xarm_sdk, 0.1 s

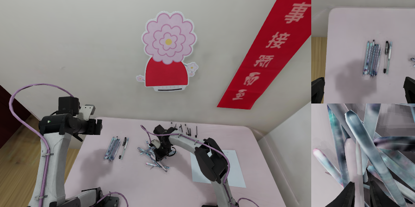R 249 23 25, -28 27 -92, 65 -65 -39, 16. L 276 361 312, 48 3 -88, 4 -100 -1, 90. Camera -45 42 896, 65 3 -76, 7 -100 3
right.set_servo_cartesian([248.7, 22.7, 24.9, -157.0, 0.5, 44.9])
right.set_gripper_position(152)
left.set_servo_cartesian([276.2, 361.2, 311.8, -179.3, -28.8, 1.7])
left.set_gripper_position(850)

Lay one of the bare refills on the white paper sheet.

right.set_servo_cartesian([248.6, 21.8, 24.9, -157.3, 0.9, 45.0])
right.set_gripper_position(96)
